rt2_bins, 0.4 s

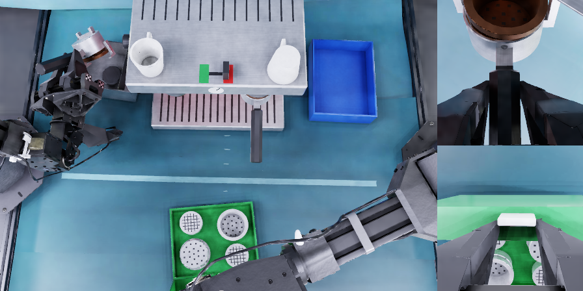R -257 5 161, -16 -5 -99, -10 99 -4, 26. L 188 294 123, 100 0 -6, -3 86 -50, 20. Camera -173 -2 801, 27 1 -96, 2 -100 -1

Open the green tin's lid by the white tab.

0 127 128 127 128 127 129 170 128 128 128 128 128 128 255
